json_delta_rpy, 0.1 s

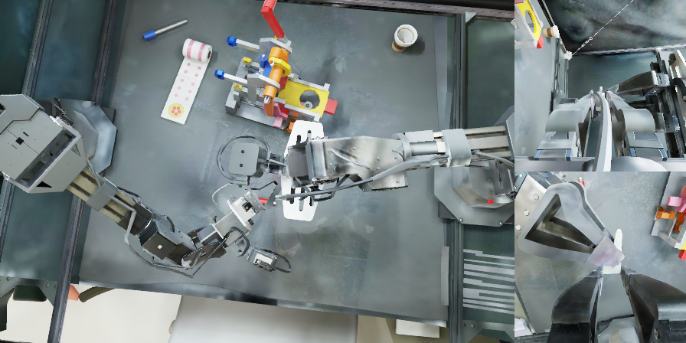R -67 -43 222, 8 4 -100, 100 -4 8, 17. L -66 -18 216, 66 -75 5, -9 -1 100, 10. Camera -196 22 919, 19 1 -98, 9 -100 1

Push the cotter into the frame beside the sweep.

{"right": {"grip": 0.64}, "left": {"grip": 0.00}}
